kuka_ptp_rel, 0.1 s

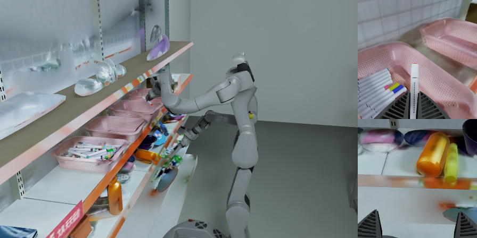R joints -103 0 0 -130 0 -56 0, 284 -226 -230, 65 0 -76, 0 -100 0, 119. L joints 6 4 59 -89 -87 55 44, 477 -281 148, 57 -57 -59, -71 -71 0, 11. Base. Camera -172 1832 803, 18 -92 -34, -98 -20 0

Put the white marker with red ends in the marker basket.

L: PTP_REL {A1 -0.69, A2 -1.16, A3 0.39, A4 2.65, A5 0.14, A6 0.00, A7 -0.38}
L: GRIP(0.0)
